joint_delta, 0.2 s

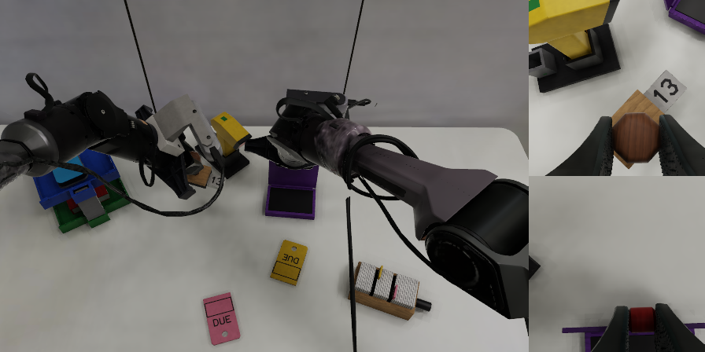R joints 38 130 -106 -30 50 60, 480 -44 94, 50 -6 -86, -13 -99 -1, 13. L joints -13 107 -74 -31 35 72, 434 130 144, 39 -41 -83, -87 -47 -17, 24. Camera -2 20 688, 59 -1 -80, -2 -100 0

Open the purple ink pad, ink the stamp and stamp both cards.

R501502497498504500518 L500500500500500500476
